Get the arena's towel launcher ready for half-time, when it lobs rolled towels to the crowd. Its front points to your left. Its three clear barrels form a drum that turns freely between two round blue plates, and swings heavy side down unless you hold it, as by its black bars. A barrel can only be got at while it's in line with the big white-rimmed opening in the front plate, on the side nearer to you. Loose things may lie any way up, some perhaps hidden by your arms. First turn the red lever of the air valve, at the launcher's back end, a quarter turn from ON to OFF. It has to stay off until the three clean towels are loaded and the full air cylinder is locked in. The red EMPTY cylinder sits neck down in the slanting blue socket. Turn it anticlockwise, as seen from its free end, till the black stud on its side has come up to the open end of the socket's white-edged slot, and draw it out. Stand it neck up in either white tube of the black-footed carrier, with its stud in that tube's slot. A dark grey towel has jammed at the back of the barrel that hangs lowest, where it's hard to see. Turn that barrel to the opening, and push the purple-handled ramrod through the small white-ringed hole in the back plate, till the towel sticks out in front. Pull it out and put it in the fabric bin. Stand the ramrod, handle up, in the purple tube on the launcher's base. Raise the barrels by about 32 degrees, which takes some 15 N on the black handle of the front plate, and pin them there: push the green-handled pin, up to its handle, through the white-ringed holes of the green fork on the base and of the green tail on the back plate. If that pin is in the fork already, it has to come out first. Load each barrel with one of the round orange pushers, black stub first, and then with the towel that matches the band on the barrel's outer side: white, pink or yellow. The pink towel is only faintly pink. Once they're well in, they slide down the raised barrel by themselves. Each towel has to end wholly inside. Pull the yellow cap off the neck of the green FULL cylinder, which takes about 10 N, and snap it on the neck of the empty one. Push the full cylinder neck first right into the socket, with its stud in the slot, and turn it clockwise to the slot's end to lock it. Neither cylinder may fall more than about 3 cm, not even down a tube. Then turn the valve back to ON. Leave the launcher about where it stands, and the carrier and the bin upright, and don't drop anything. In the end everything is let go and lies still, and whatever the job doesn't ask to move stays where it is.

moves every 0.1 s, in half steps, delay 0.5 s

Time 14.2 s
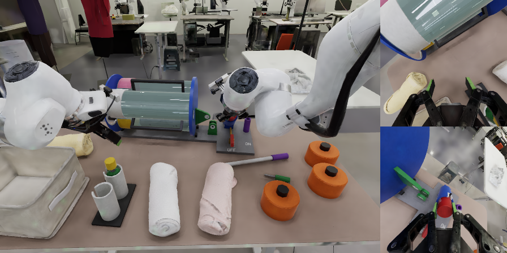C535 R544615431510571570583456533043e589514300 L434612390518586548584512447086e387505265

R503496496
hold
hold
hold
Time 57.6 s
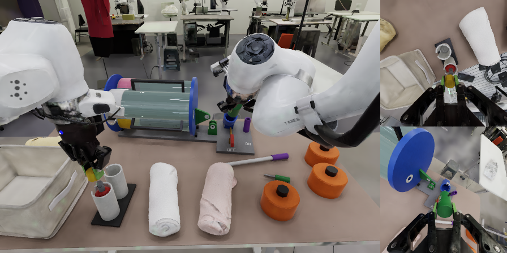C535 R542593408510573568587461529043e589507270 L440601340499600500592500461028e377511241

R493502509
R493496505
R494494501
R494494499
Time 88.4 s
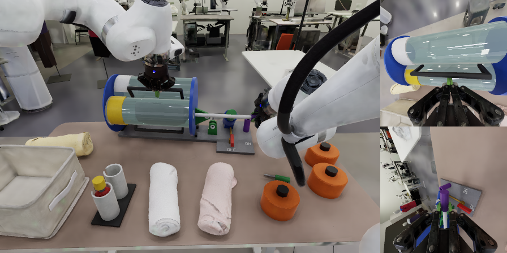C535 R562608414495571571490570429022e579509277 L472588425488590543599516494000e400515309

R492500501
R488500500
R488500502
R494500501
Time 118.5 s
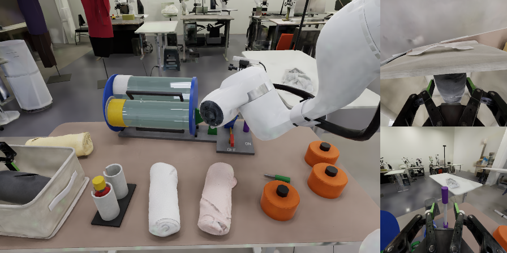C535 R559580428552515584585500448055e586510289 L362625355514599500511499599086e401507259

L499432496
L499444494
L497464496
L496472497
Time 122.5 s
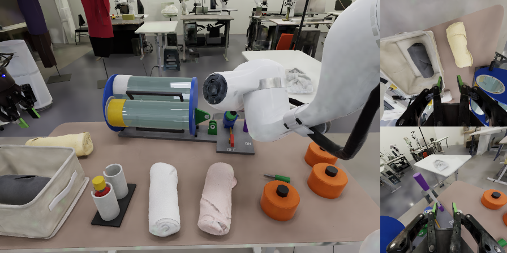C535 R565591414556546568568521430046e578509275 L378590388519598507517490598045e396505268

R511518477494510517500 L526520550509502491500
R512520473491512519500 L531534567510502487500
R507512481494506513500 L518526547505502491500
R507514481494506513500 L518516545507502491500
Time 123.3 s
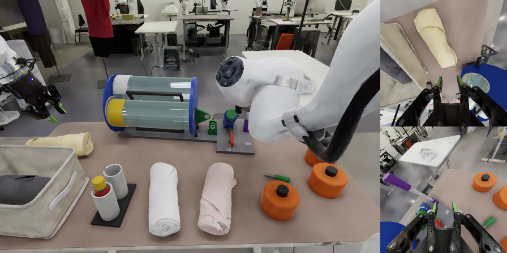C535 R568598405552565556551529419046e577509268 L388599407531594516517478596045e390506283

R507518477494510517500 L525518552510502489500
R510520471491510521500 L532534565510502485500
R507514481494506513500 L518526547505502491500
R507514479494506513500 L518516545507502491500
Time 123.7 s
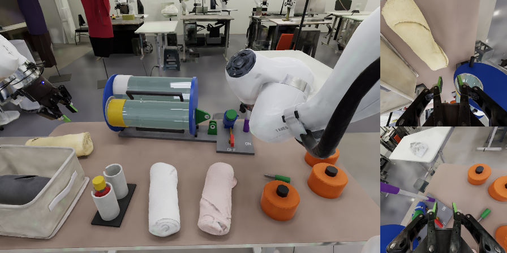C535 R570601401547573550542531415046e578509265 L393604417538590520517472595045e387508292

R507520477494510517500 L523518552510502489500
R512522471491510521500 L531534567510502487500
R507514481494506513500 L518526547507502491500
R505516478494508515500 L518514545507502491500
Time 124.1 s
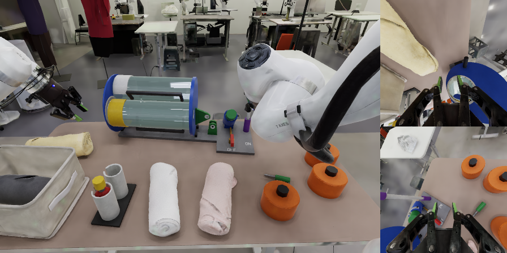C535 R572604397541580544532532411046e579509263 L398609427545586524516466593045e384511301

R508522471491512521500 L524518550508502489500
R512524469491510521500 L526530560508502489500
R510524467491512525500 L518526549507500491500
R512532459488516531500 L512510532507500493500
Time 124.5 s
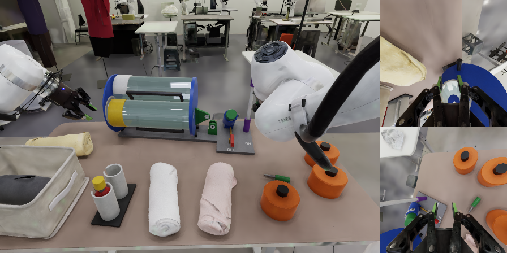C535 R574608392534586538522532408046e580508261 L402615437551581528515460591045e381516310

R516534456488516533500 L506504515
R516532456488516533500 L501504508
R510532455488516533500 L499500504
R512532455488516533500
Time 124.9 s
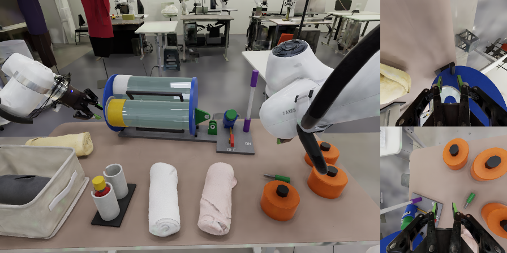C535 R576612387524592530509529405046e582508259 L407619447557577530513455588045e379521318

R512530459490514531500
R509526463490512527500
R506520471491510521500
R501514478494506515500
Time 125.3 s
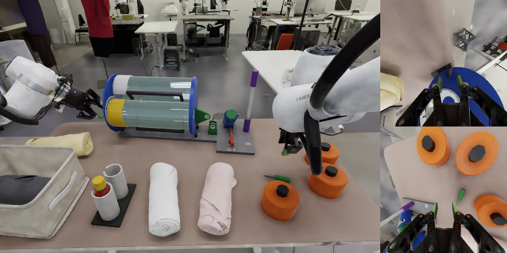C535 R580619378505598521490521403046e586508256 L408620449558575532512453587045e379523321

R500512482494506513500
R502512482494504511500
R502512484494504511500
R500512486497504510500
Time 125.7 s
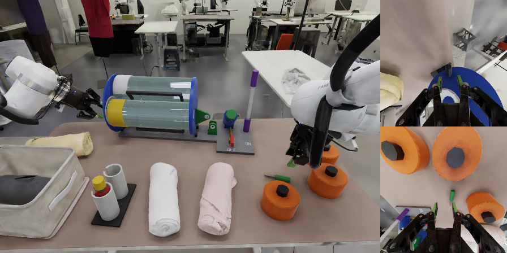C535 R583624371486598514475511404046e590508255 L408620450559574532512453587045e379523321

R499508490497502506500
R499506492497502506500
R500508488497502510500
R500508488497502508500
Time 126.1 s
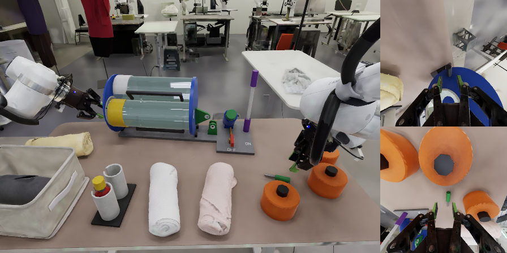C535 R584626368478597512470505405046e592508255 L408620450559574532512453587045e379523321

R499506494
R494502497
R496502497
hold
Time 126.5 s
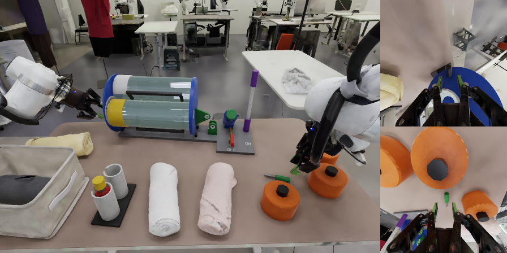C535 R584628366474596511467502406046e593508255 L408620450559574532512453587045e379523321

R498502498
hold
hold
hold
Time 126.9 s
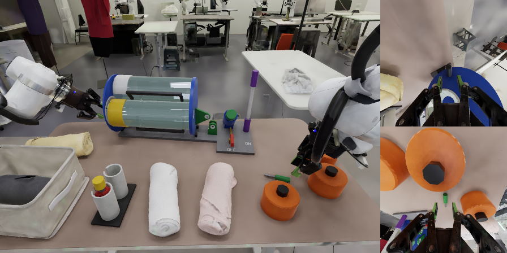C535 R585628365472595511466501406046e593508255 L408620450559574532512453587045e379524321

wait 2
R498508502 L502504502
R498516502 L505510505
R494532503498500502500 L513522510
R491540505 L516530514
R493528505 L513520510
R495520505 L511516510500500502500
R494518503 L511514508
R492524503 L513522508
R496516503 L505516505
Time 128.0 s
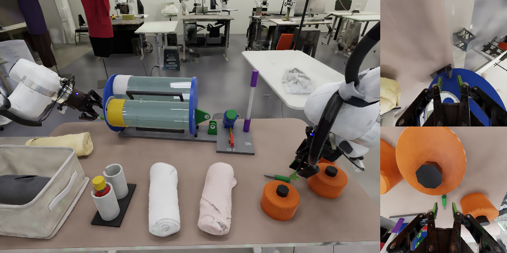C535 R584633365471595509466499406046e594508258 L410623451559574532512453587045e378525323

R497506504 L503506504
R498504502 L505506505
R498508502 L509512505
R498508502 L507514505
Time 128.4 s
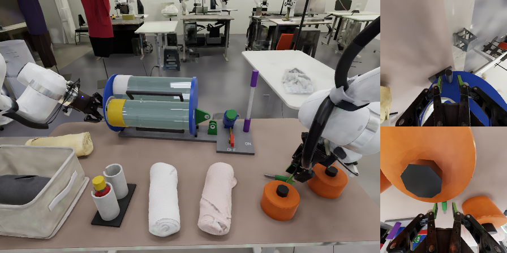C535 R582638365471595509466498406046e594507263 L413627453558575532512453587045e379527325

R498504502502498500460 L508510503
R498500502502498500460 L506508503
R500500502502500500460 L504504503498500500460
R500500502502502500468 L500500502498500500460
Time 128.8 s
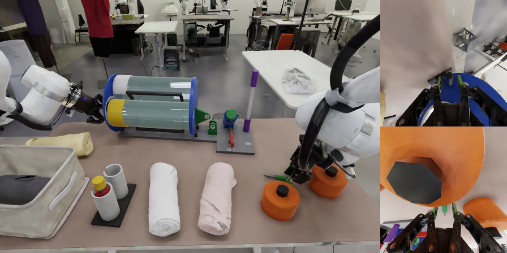C535 R582640366471595509466498406046e594507266 L414629454558575532512453587045e379529327

R500500500500500500478 L500500500500500502460
R500500500500500500483 L498500498500500502467
R500500500500500500483 L500500500500500502477
R500500500500500500483 L500500500500500500477
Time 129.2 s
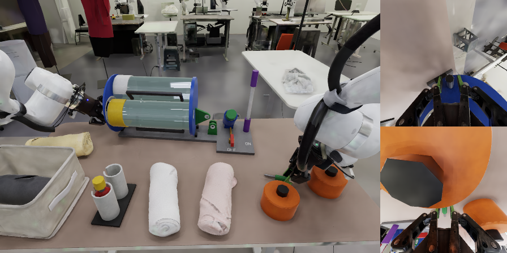C535 R582640366471595509467499406027e594507267 L415631455558575532512453587044e379530328

L500500500500500500477
hold
hold
hold
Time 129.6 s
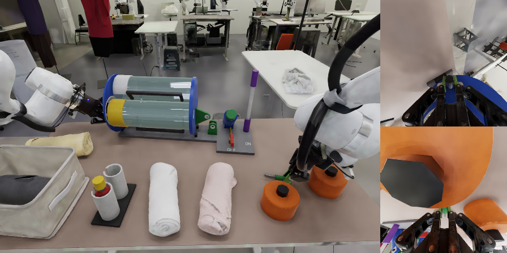C535 R582640366471595509467499406017e594507266 L416631455558575532512453587022e379530329

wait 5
R500492500 L500494500500500502490
R500484500 L500490500
R500458500 L502474498501500508490
R500438498 L504458499502500512490
R496424499498502502490 L506434499502500516490
R494422501498506502490 L510424497502500516490
R482444512493514507490 L514418498504500519490
R472462516490520511490 L517416496504500519490
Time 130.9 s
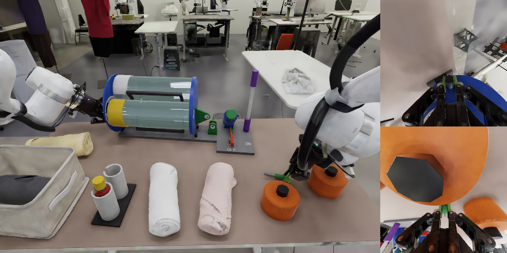C535 R581638366471595510467499406017e594507264 L415631455557576532513453588022e380530328

R480488513495512507490 L514440498503500510490
R473494519495516509490 L517442496502500512490
R463498521492528515490 L521436497502500516490
R469498520494518511490 L519440496502500514490
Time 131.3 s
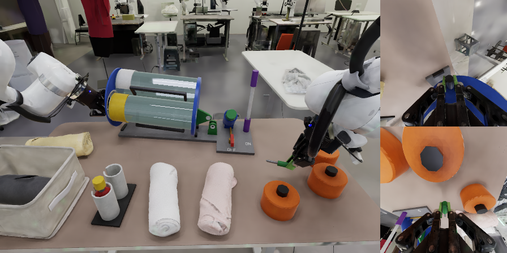C535 R580623367469595510463498407017e593508254 L416622455547582533519454587022e385525324

R471498520494518511490 L525436497502500512490
R465494523490526515490 L527436496502500516490
R469496520494518511490 L525444497502500514490
R469500520492518511490 L529440496502500512490
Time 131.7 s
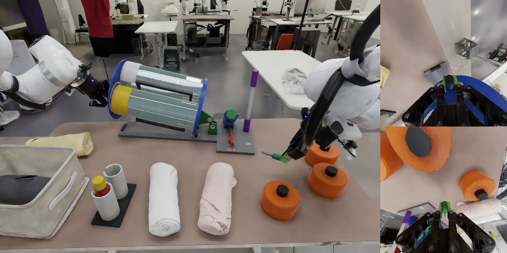C535 R575620370463592509451489414017e593508256 L418611454537586535524455586022e389521319

R463496523492528515490 L531442496502500514490
R451496532489530519490 L537434495504500519490
R451498532489532519490 L537436495502500516490
R454496530489532519490 L531454496502500512490
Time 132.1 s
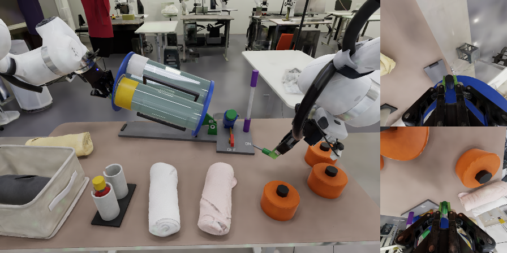C535 R568619374456589511439479423017e593507260 L422600454526589536530457585022e392518315

R454494530490532517490 L527462498501500510490
R454496530490532517490 L518474498501500506490
R455498532490530517490 L514482500
R453498532489530519490 L508490499
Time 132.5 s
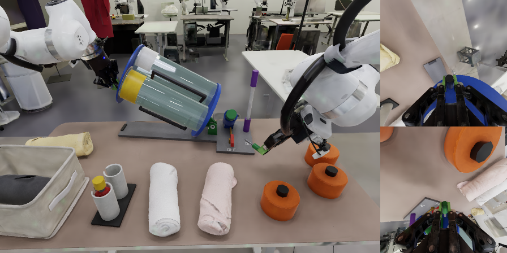C535 R559619379448584514429466439017e593507265 L427590453516591537535459584022e395517312

R451496532489532519490 L508492501
R454496530492532517490 L508492501
R454496530492532517490 L508494501
R454496530489532519490 L506494501
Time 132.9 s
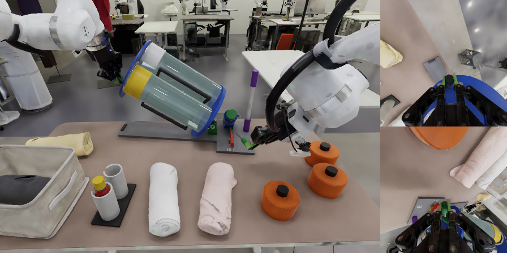C535 R550618384441578520422451461017e592507269 L431584452510592538538461584022e397516311

R455498532489532519490 L506494501
R457506535492526513490 L506494501
R457516535494522511490 L504496501
R463532535495514507490
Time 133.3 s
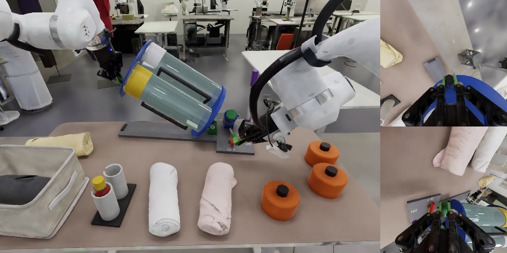C535 R540617390437572529423438484017e591507274 L431584452510592538538461584022e397516311

R473536535
R480532530
R487514518
R490512515
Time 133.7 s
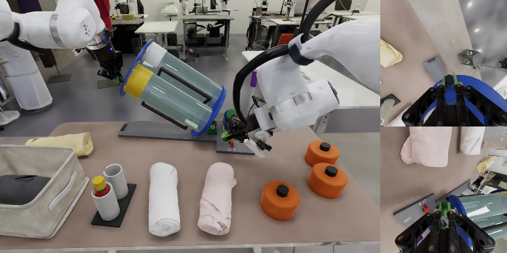C535 R531618397435566538430429505017e589508280 L431583452510592538538461584022e397516311

R492510517
R491516519
R494514515
R494508513
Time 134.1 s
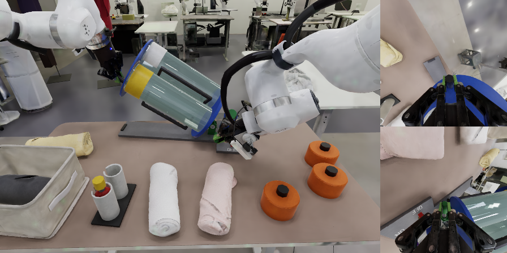C535 R525624402435565539432427509017e586511291 L431583452510592538538461584022e397516311

R494508511
R494508513
R496506514
R496504512
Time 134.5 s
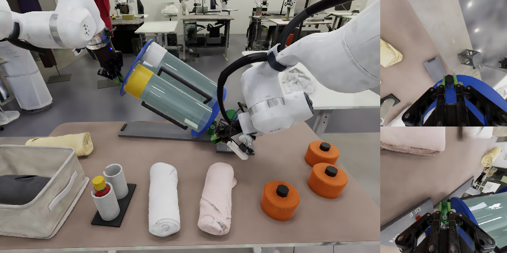C535 R524627405435565539432427509017e585512295 L431583452510592538538461584022e397516311

R499502506
hold
hold
hold
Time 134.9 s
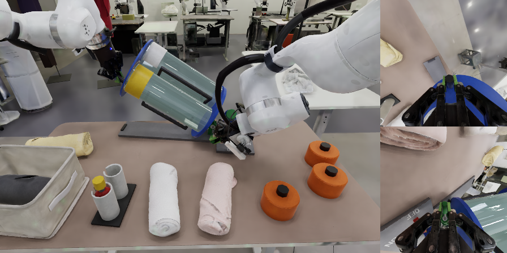C535 R523629407435565539432427509017e585513298 L431583452510592538538461584022e397516311

R501500508
R500500514
R500502516
R500502514
R501500508
R501500504
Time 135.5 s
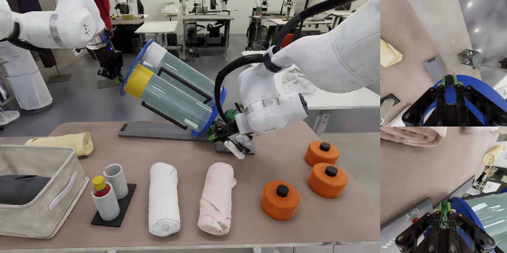C535 R523629408435565539432427508017e584514299 L431583452510592538538461584022e397516311

R502502502
R501502506
R502500512
R502500516
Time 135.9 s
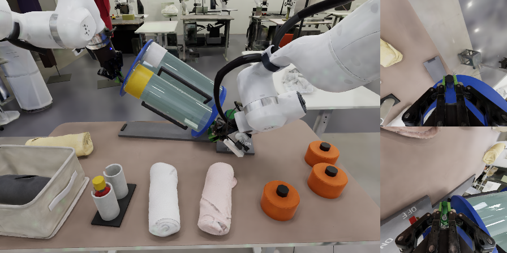C535 R523629411435565540432427508017e584515300 L431583452510592538538461584022e397516311

R500500512
R501500510
R500500512
R500500514
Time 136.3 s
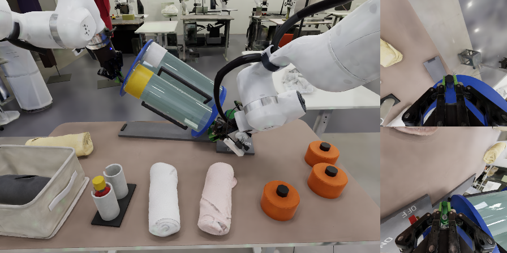C535 R523629412435565540432427508017e584515301 L431583452510592538538461584022e397516311

R500498512
R499498506
hold
hold
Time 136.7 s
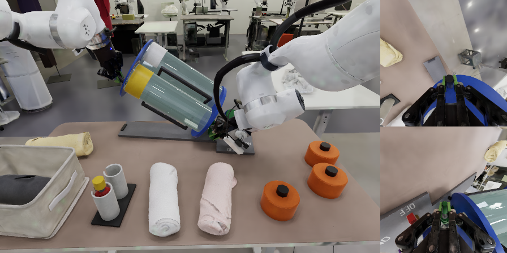C535 R523629414436566540432428509017e584516303 L431583452510592538538461584022e397516311

hold
hold
R499498504
R499498506
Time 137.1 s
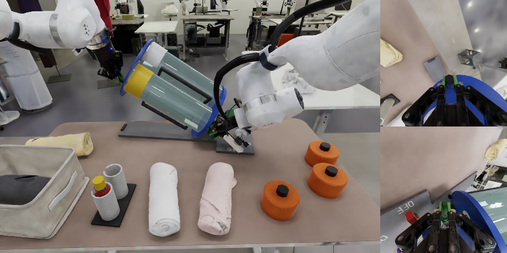C535 R524629416436566540432428509017e584516304 L431583452510592538538461584022e397516311

R500498512
R500498516
R500498518
R500498516
R500498512
R500498512
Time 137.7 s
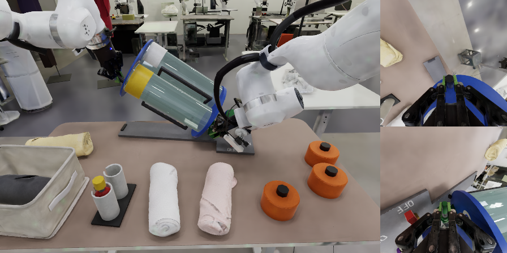C535 R524629417436566539432428509017e584517304 L431583452510592538538461584022e397516311

R500498514
R500498512
R499498508
R499498510
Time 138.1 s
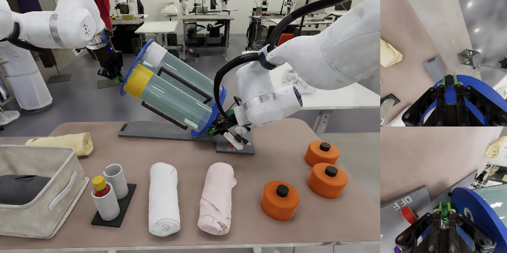C535 R524629420436566539432428509017e584518306 L431583452510592538538461584022e397516311

R499498510
R501498510
R501498510
R501498510
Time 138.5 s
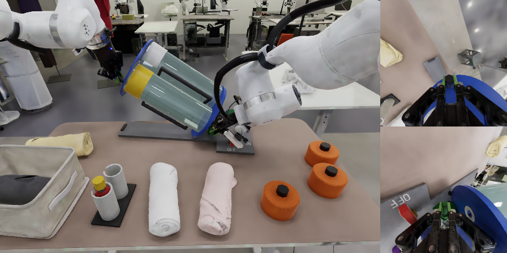C535 R524629422435566539432428509017e584518307 L431583452510592538537461584022e397516311

R501498510
R501498510
R501498510
R501498510
R501496510
R501496510
R501496510
R501496510
R501496510
R501496510
R501496510
R501496510502502500514 L500504502
R501496510502502500508 L496508501
R500496502502502500508 L494512501501500496490
R500504488 L494514503
R499500466 L496508501501502496523
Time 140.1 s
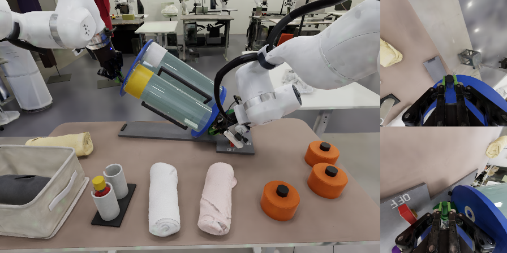C535 R524629422435566539432428509017e584518308 L431583452510592538537461584022e397516311

R498492453 L500502500500502500523
R508476441 L499492496500502500523
R516466440 L497482492500500500522
R516468458 L488488486498500502513
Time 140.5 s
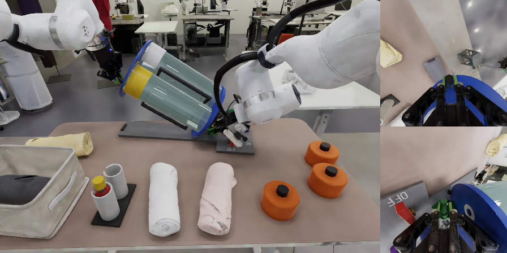C535 R524629423435565539432427508024e584518307 L431584452511592538537461584022e397516311

R526468459500496498536 L481472477
R542462457501490494536 L480452469
R560464458502480488532 L480450469
R563480468504472484522 L483472476
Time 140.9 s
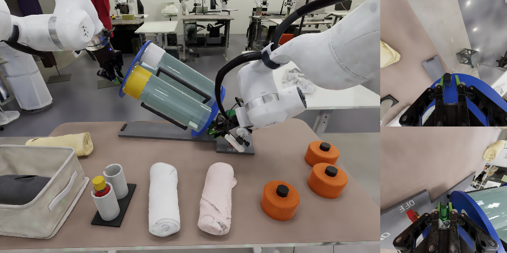C535 R525626413435565540432427508024e585515300 L432582453512591539537459584037e397516310

R565502485502468482513 L489502492
R566502489504468482500 L488510496
R566494487506468483500 L488510496
R563496484506468483500 L488510496
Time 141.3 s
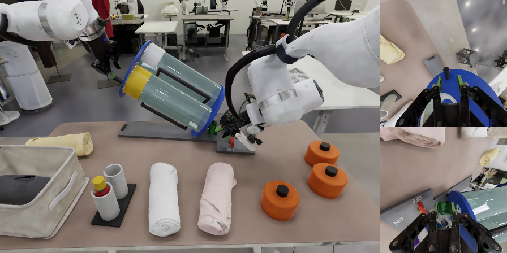C535 R531618405436567537429430503042e588510289 L430573449512591540536459583045e396514306

R565498485504466482500 L489510494
R564496486504466482500 L489510494
R566496489504468482500 L492506497
R564498488506468483500 L496502497
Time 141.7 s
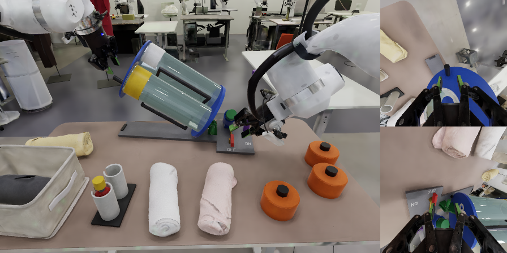C535 R545617402437574525422440483060e591509285 L430570447512591540536459584045e396513304

R564498488506466483500
R564498488506468483500
R564498488505468480500
R564498486507468481500
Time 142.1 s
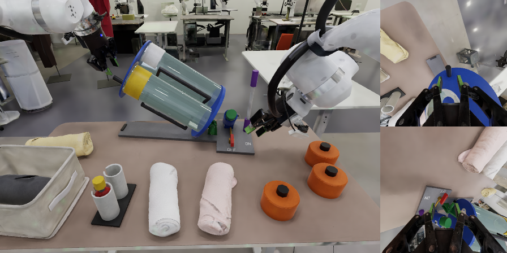C535 R559616399443581514422452461060e594509284 L429571447512591539537460584045e395513304

R564496488506466483500
R564496486506466483500
R564496486504468482500
R564498488506468483500
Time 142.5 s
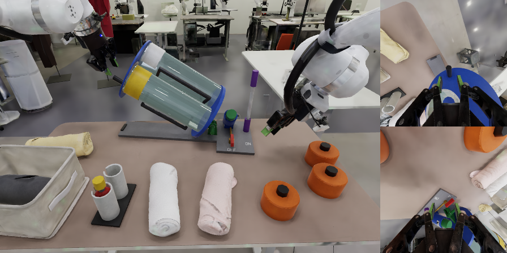C535 R572615397452588505429464440060e595509284 L429571447512592538537460584045e395513304

R564496488506468483500
R564496486507468481500
R562494486507468481500
R564496486506468483500
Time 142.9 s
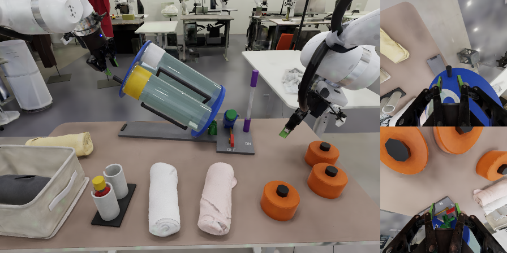C535 R586615395464593499442477422060e597509284 L429571447512592538537460584045e395513304

R560498488506470485500
R552500489506474487500
R538498491504480488500
R531498492503484490500
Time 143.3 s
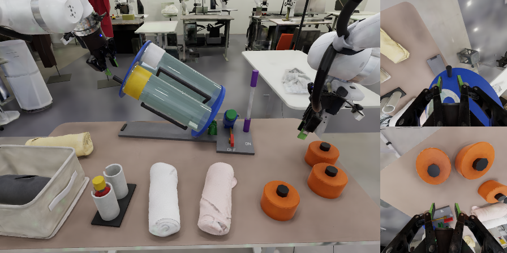C535 R600614393478597497461488409060e597509283 L429571447512592538537460584045e395513304

R525498495503486492500
R521500495503488494500
R517500494503490494500
R515500496503492496500
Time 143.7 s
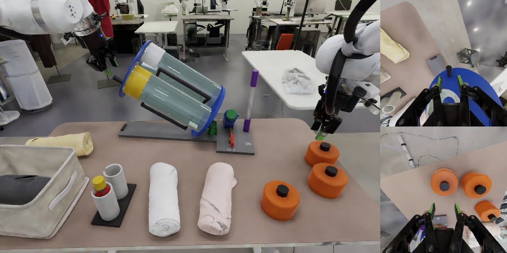C535 R612614391489599497480495402060e598508281 L429571447512592538537460584045e395513304

R513500496503494496500
R512500498503494496500
R510500497503494496500
R511500495503494496500
